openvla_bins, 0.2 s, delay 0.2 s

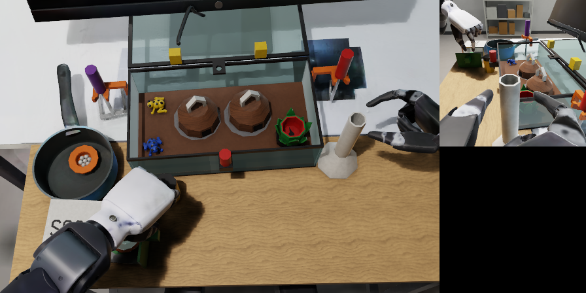R 250 -44 777, -97 2 24, 7 -92 40, 46, tips 17 87 173, 17 147 187, 0 93 117, -19 97 120, -36 103 117. L -94 115 799, 19 32 93, 55 -82 17, 31, tips -3 93 164, -3 143 176, 10 97 112, 24 100 112, 41 104 109. Camera 874, -4 -40 -91

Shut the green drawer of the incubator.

128 133 138 129 128 127 138 128 128 128 128 128 128 128 128 128 128 128 128 128 128 128 130 132 135 128 128 128 102 128 128 128 128 128 128 128 128 128 128 128 128 128 128 128
